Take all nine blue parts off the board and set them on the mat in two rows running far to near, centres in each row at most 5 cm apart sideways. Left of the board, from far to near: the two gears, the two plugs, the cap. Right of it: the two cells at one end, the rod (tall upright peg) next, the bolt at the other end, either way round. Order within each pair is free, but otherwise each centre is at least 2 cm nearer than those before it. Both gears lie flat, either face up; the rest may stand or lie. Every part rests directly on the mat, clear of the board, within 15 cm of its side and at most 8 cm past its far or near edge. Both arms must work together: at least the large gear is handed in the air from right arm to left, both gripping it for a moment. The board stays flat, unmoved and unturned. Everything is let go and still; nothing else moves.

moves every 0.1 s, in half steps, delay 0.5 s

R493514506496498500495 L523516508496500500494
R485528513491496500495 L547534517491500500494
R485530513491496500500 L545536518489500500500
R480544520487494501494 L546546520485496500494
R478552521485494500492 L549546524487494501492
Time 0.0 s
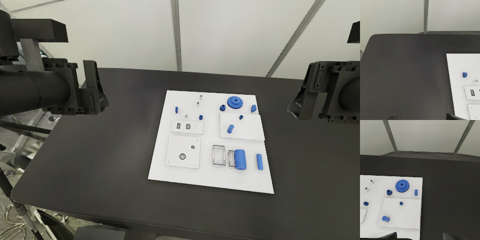C558 R567572304505566575600501493073 L441571313507566574600500491074

R474562524481492498495 L562550528487494501500
R481552518484496497505 L548542521489492500500
R483552519484496497491 L546542520487490499490
R481552522484496497491 L550542525489492500490
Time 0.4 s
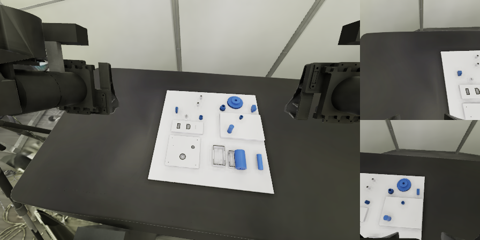C558 R565574306503567574600501495064 L448575315509570571599500487063

R476560524481494498500 L564550528487494501500
R482550521486496498500 L548544519487494501500
R482548521486496498491 L548544521487492501491
R481550524486496498491 L553544524487492501491
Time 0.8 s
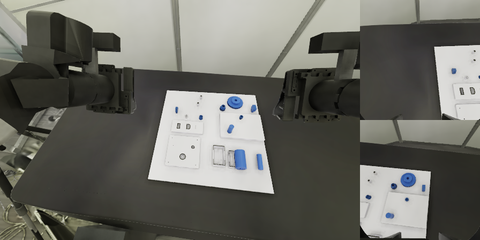C558 R561581308500573569600501499054 L457582318509574566599500487052

R475560526483494499500 L566554525485494500500
R481554518486496498500 L549550513486494502500
R483552519486496498493 L546552514486494502491
R481552522487496499493 L550552520486494502491
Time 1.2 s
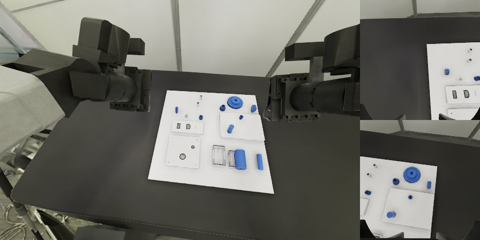C558 R558588311498578563600500502044 L466588322509578562599499487044

R480558526486496498500 L557556523487494501500
R481554518486496498500 L546554514486496502500
R486546518489498500500 L532552512488494501500
R492538518492500499500 L523544517493494501500
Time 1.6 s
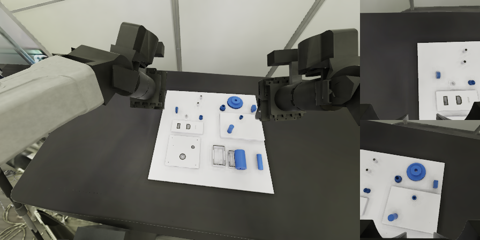C558 R555595314497581558600500505040 L474594326509581557599498487039

R495536517494500499500 L519542517493496501500
R494536513494500499500 L518540514495496502500
R493534510494500499500 L517536512495498502500
R492530508494500499500 L516532509
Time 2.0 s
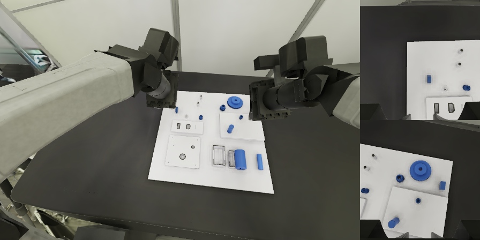C558 R552601318495584553600500508034 L483600330509584553599498487035

R492530508494500499500 L514530508
R494528508 L514530508
R494530508 L514530508
R495528507 L513530506495496502500
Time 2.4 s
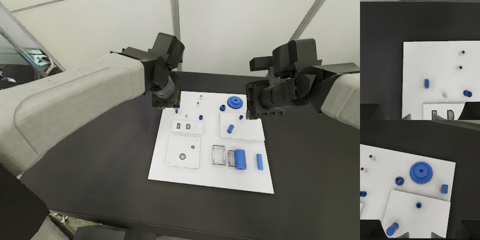C558 R551604320495585553600500508034 L485605332508586551599498488035

R494526504494500499500 L510526502495496502500
R495524502 L509522500
R495522502 L506520496
R496520500 L504520495
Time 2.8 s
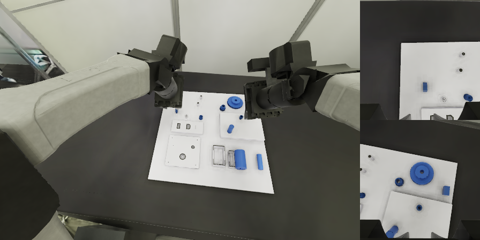C558 R551606322495585552600500508034 L486607334508586551599498488035

R496520500 L502522495
R496518498 L502522495495498502500
R498510499 L502520495
L500512496
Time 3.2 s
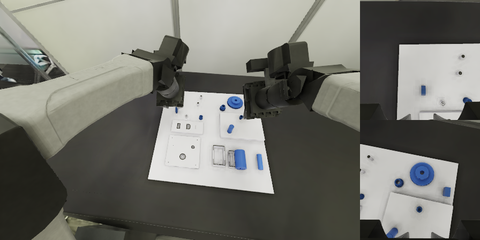C558 R551607322495585552600500508034 L487608336508586551599498488035

L499506497
hold
hold
hold
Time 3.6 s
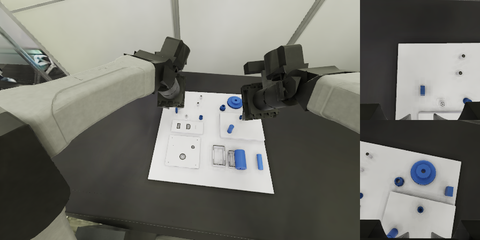C558 R550609322495586550600500509034 L488610335508586550599498489035

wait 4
R499520517 L502522514
R497538531 L504542530499502502500
R496552538500502500500 L507554543502504501500
R498552534 L506548546504506502500
R498540530 L506530542504506500500
R497526527 L505516539505506498500
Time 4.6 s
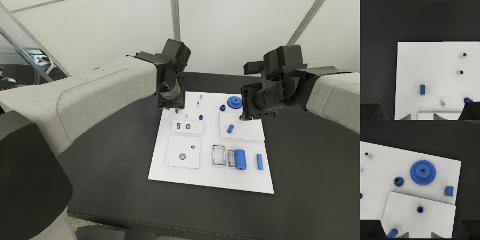C558 R550609322495586550600500508034 L488610335507587549599498489035

R500512515 L501502531506504496500
R499504508 L498494523505502498500
L496488518
L495488517
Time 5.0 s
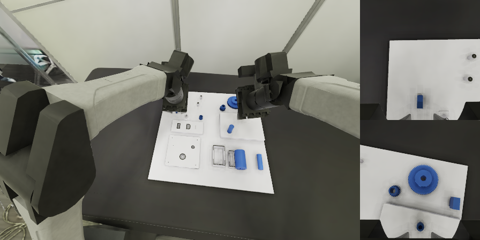C558 R550618329496586550600500508034 L490622339506588547599500488035

L494490515
L494492513
R500502500500500500465 L494492513503502497465
R500502500500500500465 L495494511502500496466
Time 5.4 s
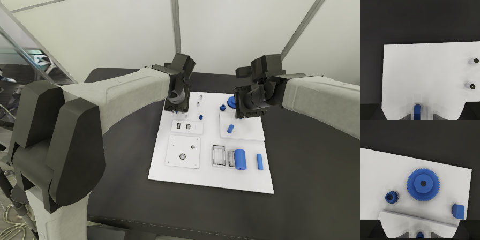C558 R550620331496586550600500507034 L491623341507587548599500487035

R500500500500500500479 L498496505501502498481
R501502498500500500491 L502496501501502498494
R501500498500500500491 L503498497499502497494
R501502498500500500491 L505500498499500497494
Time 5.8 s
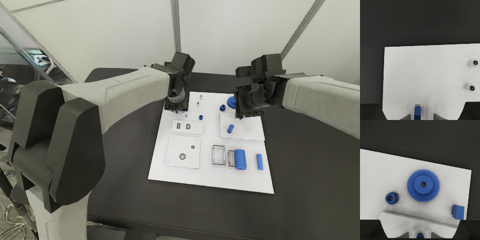C558 R550620331496586551600500507020 L490623343507587549599500486019

R501490498 L504488500
R501476498 L504476502
R500452504 L502454505
R499432513 L502440510
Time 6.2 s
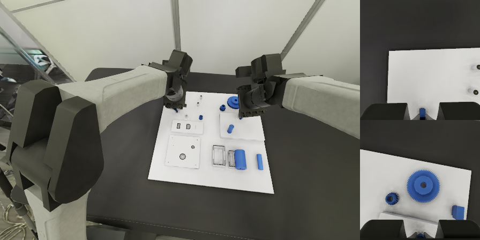C558 R550620331496586551600500507009 L489622344507586550599500486007

R498428519 L503438512
R498434525 L503444512
R499458517 L499470506
R500482509 L496490500
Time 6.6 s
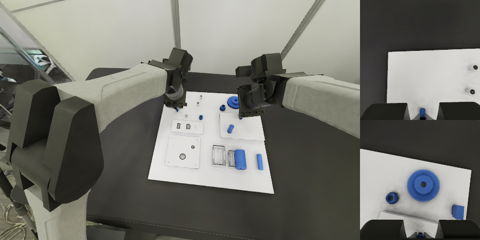C558 R550618331496587549600500507009 L490619344507587549599500486007

R502502496 L495504498
R501506494 L493506495
R501504494 L495506496
R501502494 L495506496
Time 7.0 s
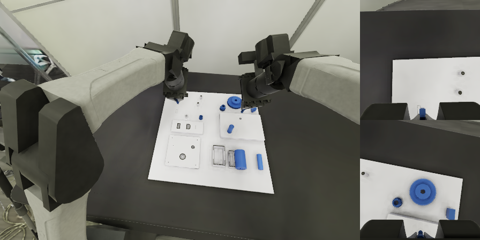C558 R549608334496586551600500507009 L491610346508586550599499486007

R502502496 L495504498
L496504498
hold
hold
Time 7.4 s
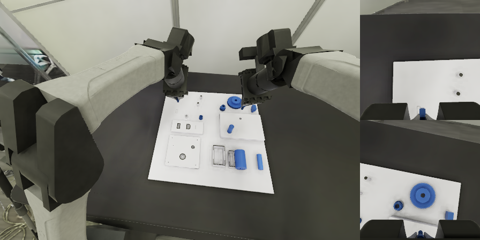C558 R549607335496586552600500507009 L491609346508586551599499486007

hold
hold
hold
hold
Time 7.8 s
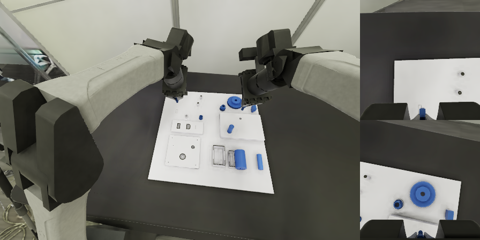C558 R549607335496586551600500507009 L490609346508586550599499486007

hold
R528500491500508500491 L473502488
R556500481500514500491 L447502476
R579502474500520500491 L421500465
R596500466500524500491 L414474466504498500494
R589484467503522499491 L424454473510500498494
R584476469507520499491 L429458473511502496494
R582478468509520500491 L429472468510502498494
R578486467507520499491 L431486467504502500494
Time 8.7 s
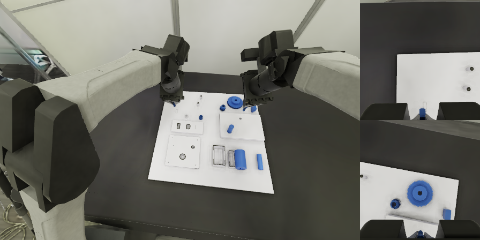C558 R555610333498587549600500503009 L483616342506589545599500488007

R574506467505518498491 L436504467
R566522470505516498491 L442518472507504499494
R544516474503510499491 L460510476505504498494
R526522476501506498491 L479516482504504500494
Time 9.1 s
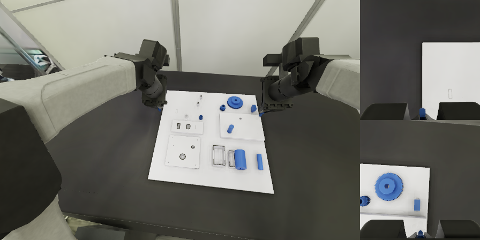C558 R569611330504587548600500490009 L470613338505588548600499490007

R512530488 L496518494507506499494
R506536485 L501520494507504499494
R505538483 L498520490
R505528483 L497512492
